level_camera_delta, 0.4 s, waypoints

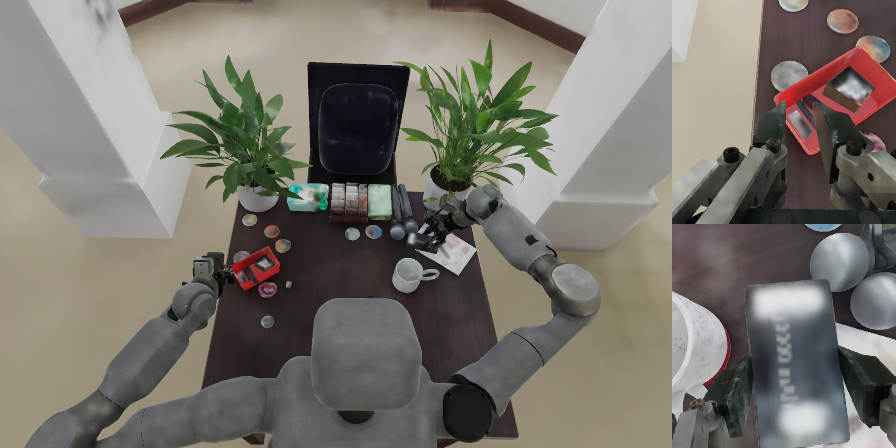R 317 1188 730, -39 91 12, 26 -1 97, 57. L -310 1117 589, 1 70 71, 100 0 -1, 19. Camera 1286, 2 83 56, 100 -2 0

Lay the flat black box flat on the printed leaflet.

R562529533500522500459 L500500500500500500501
